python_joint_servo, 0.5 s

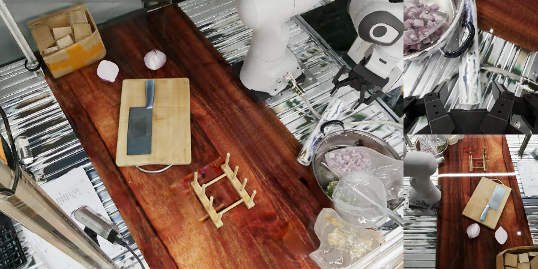R joints 90 -14 42 -168 -13 144 69, -137 248 113, 36 3 -93, 44 -89 14, 65. Camera 578 556 1000, -25 -41 -88, -87 49 2
arm.servo_j([1.574, -0.247, 0.733, -2.929, -0.226, 2.512, 1.203])
arm.gripper.move(0.065)

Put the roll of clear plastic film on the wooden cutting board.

arm.servo_j([1.363, -0.038, 0.796, -2.917, -0.642, 2.618, 1.483])
